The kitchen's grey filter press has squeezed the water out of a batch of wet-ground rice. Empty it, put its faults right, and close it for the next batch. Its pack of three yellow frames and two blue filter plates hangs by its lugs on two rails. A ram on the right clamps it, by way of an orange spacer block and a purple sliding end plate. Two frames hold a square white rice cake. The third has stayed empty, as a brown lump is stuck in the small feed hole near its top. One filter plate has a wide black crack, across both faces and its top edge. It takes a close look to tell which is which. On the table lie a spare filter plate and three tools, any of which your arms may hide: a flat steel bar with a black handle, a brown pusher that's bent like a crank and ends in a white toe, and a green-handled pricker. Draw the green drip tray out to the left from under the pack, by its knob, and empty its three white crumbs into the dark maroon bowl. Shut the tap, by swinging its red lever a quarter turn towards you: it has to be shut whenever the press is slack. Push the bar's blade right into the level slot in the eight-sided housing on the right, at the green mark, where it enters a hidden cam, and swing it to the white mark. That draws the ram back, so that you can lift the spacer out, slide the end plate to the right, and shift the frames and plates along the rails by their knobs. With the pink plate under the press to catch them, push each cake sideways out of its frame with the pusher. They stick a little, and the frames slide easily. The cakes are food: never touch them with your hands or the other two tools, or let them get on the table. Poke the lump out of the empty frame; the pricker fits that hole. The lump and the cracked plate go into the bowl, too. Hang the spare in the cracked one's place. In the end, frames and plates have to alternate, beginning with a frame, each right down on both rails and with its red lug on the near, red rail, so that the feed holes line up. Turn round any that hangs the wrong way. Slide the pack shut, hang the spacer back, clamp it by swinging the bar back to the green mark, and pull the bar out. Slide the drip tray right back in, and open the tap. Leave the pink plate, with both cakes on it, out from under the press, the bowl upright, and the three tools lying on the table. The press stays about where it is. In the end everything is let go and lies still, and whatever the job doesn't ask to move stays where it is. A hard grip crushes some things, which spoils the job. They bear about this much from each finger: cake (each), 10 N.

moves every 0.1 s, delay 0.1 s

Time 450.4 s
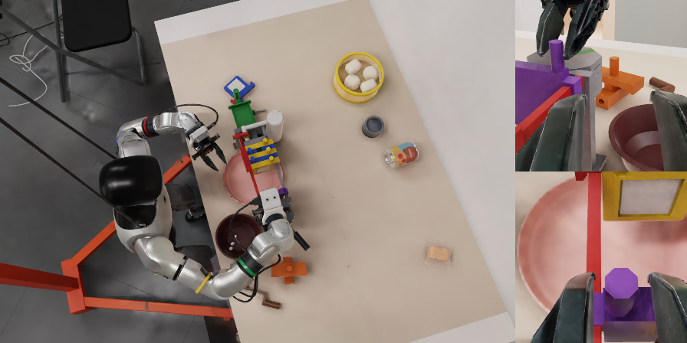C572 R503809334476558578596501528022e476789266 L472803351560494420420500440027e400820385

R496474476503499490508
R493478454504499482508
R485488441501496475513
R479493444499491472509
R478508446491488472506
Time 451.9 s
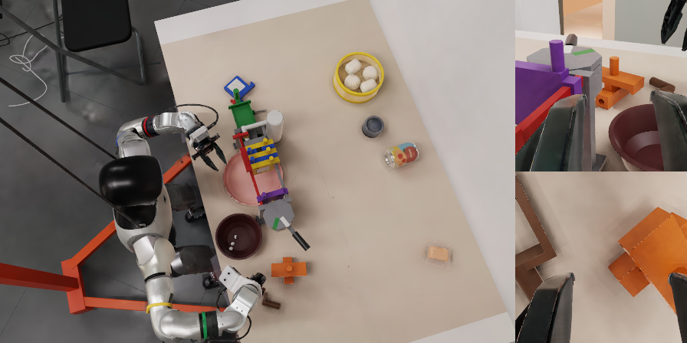C572 R502826270521594526544467583039e453776245 L472803351560494420420500440027e400820385

R524531457469481501500
R516529466474485503500
R509522470479489504500
R503512481488495503500
R499506489494497502500
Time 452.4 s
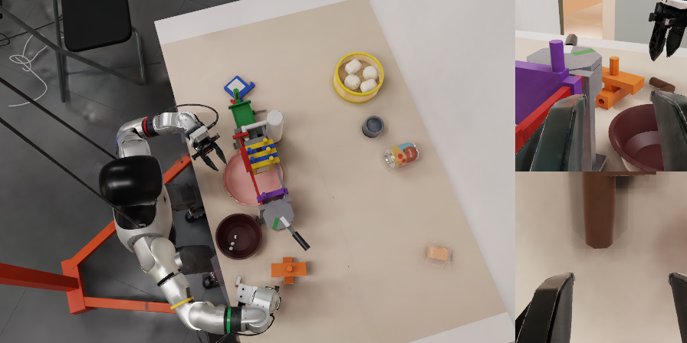C572 R511836258518598498525498597039e464786250 L472803351560494420420500440027e400820385

R497502495
R498502498
R498502499
R498502499
R498501500
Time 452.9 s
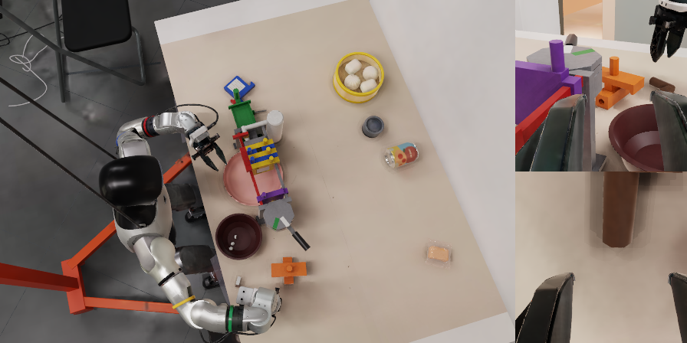C572 R511836257518598496524500597039e465786251 L472803351560494420420500440027e400820385

R498501500
hold
hold
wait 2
R499508500500501501500
R499516500501502501500
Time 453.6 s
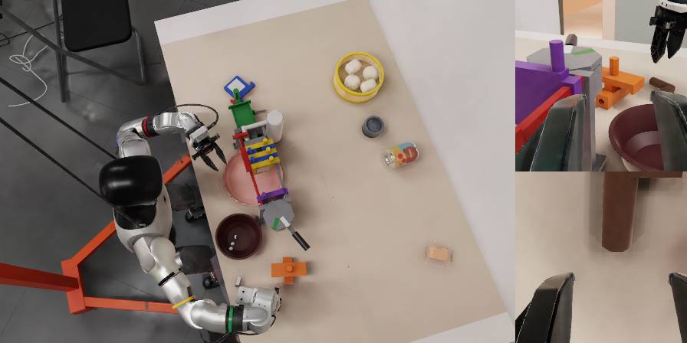C572 R510837257516599497524499597039e465787251 L472803351560494420420500440027e400820385

R500523500
R501524502500502500500
R503521501
R504517502
R504514500500501499494
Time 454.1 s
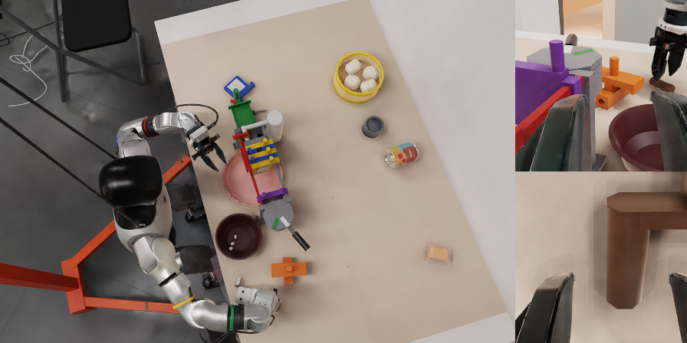C572 R509847257514599497526500597039e465791252 L472803351560494420420500440027e400820385

R503514499500501499494
R503509499
R503504499
R502501500
R502500501
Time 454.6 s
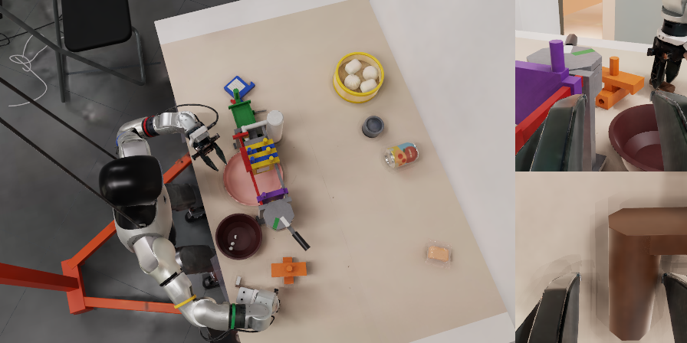C572 R509851256514599497527500596034e466793252 L472803351560494420420500440027e400820385

R502499502
R502499501
R502499502
hold
R501500501500500500466
R501500501500500500466
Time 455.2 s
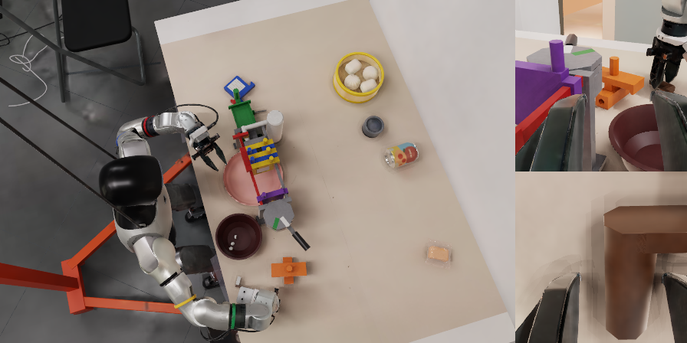C572 R510851257514599497527499596019e466793252 L472803351560494420420500440027e400820385

R501500500500500500481
R500500499500500500483
R500500499500500500483
R500500500500500500483
hold
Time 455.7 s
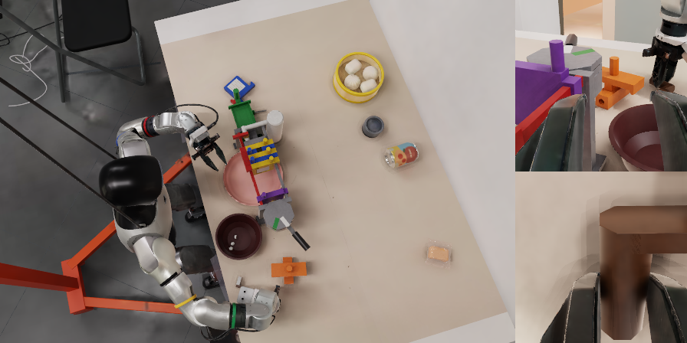C572 R510851257515599497527499596017e466792252 L472803351560494420420500440027e403818388

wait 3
R500489500 L510489506506503503506
R500479500 L520478513511506507506
R500465503502498497490 L533476526516505509508
R500458504503497495490 L540481535516503510505
R503447515506492487490 L546495540516501513500
R508438524510489480490 L550509543516498516500
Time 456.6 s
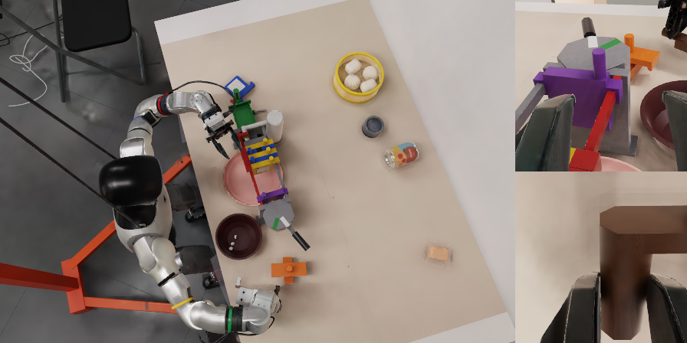C572 R511836257521598499524496597017e463786250 L486792360552519417415507449036e420805398

R510437533509486475490 L548524541519499519500
R512440543509485474490 L544535537522502521500
R515443550507485473490 L532538529520502518500
R516445551505486473490 L520533522517503514500
R518446551502487473490 L508521515510501508500
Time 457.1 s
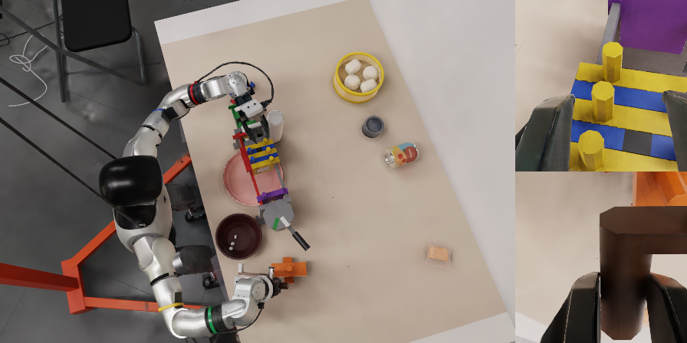C572 R516811275554583517498481598017e458779247 L502803372539552424411499454036e440792397

R519445548499488473490 L504506508505500502500
R519446546498489474490 L501500504
R519448543497490474490 L502496502e498491502
R517452544498490474490 L502495501e498489502
R515456547500491474490 L501494499
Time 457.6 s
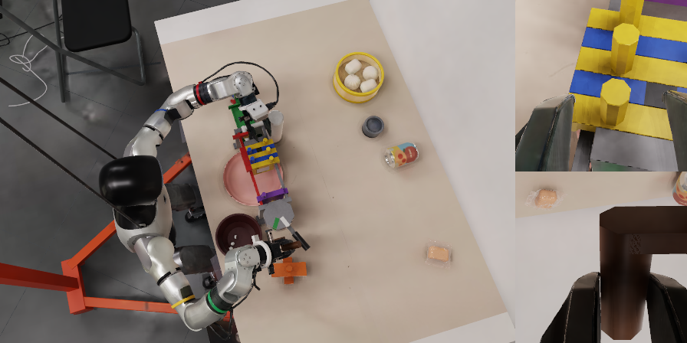C572 R524787298577555531471489595017e466779252 L503806375537557427411499454036e442790396

R509467555504490474490 L501495499
R506472560508491473490e519512521 L502495500
R502479550509493478490e514513517 L501496500
R502485538508496483490 L501498501
R501490520505498490490
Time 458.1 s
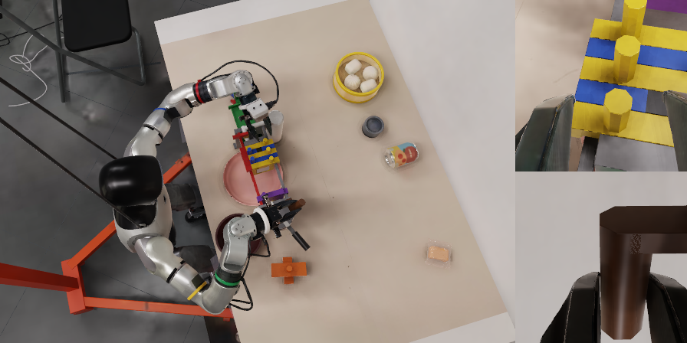C572 R525777321585525545455493589017e474783261 L503805374538556426411500454036e442789396

R502495507503500495490
R502497499
R501498499
R501498500
R501498499
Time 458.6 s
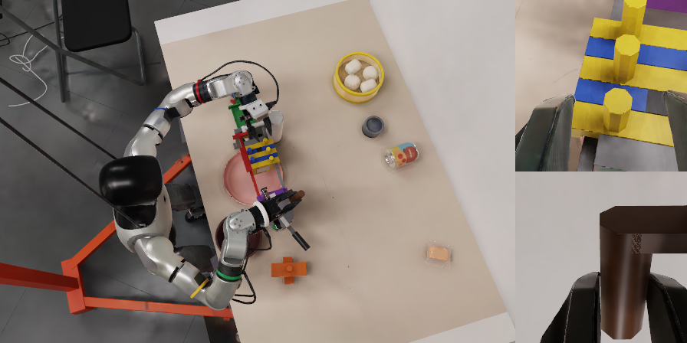C572 R525776323586521546454493588017e475784263 L503805374538556427411500454036e442789396

R501498499
hold
hold
hold
hold
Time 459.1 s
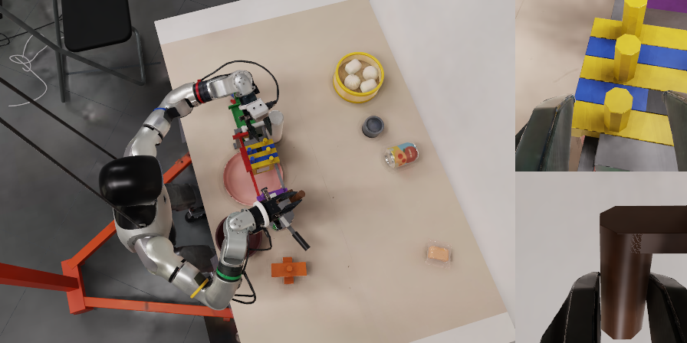C572 R526775323586521546454493589017e475784263 L503805374538556427411500454036e442789396

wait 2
L501503498
L502507496
L502511494
L502513493
L501512494
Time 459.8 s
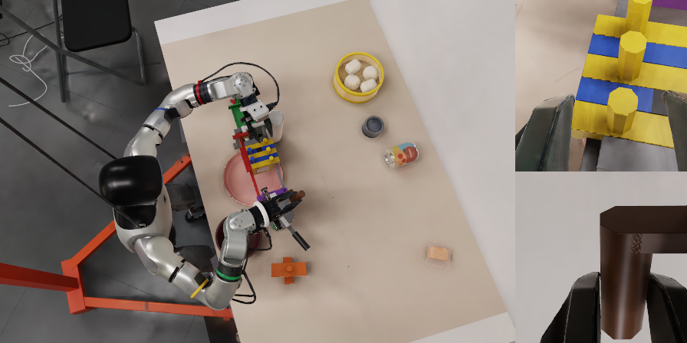C572 R526775323586521546454493589017e475784263 L504807373539556427412500453036e442790396

L501511495
L501508496
L500505497
L500503498500500501463
L499502499500500501463
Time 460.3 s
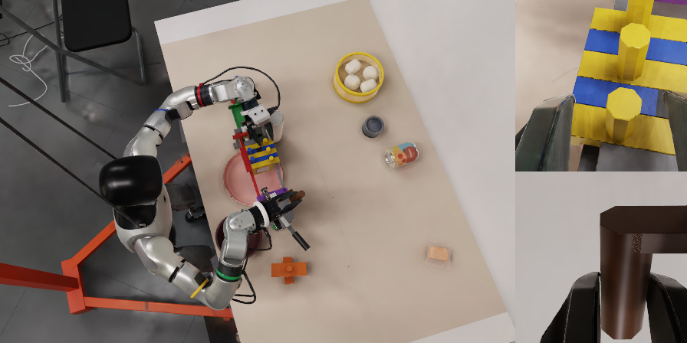C572 R526775323586521546454493589017e475784263 L505810372539556427412500453022e442791396

L499502499500500501478
L499502499500501501489
L499502499500501501489
L499502499500501501489
L499502499
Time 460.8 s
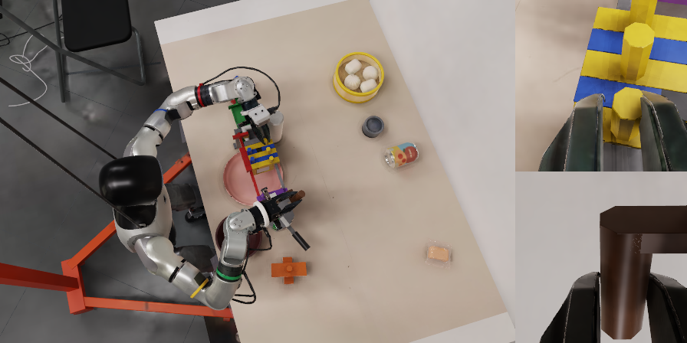C572 R526775323586521546454493589018e475784263 L505810372539556427412500453012e442792395

L499502499
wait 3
L502501490
L505500481
L509500470
L510500465
L511499464
